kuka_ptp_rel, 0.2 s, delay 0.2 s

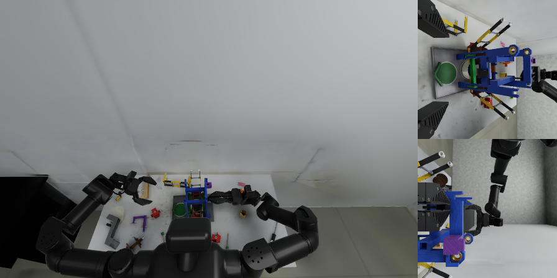R joints -81 -76 121 -109 -74 -41 55, 338 -101 246, -5 100 3, 100 5 0, 10. L joints 102 96 97 -105 53 4 -70, 383 224 216, -3 -82 -57, -100 4 0, 107. Camera -91 -56 1232, 67 -3 -74, -2 -100 2

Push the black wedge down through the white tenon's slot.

R: PTP_REL {A1 0.33, A2 0.33, A3 0.18, A4 0.46, A5 0.67, A6 -0.28, A7 -0.45}
R: GRIP(0.0)
L: GRIP(106.0)
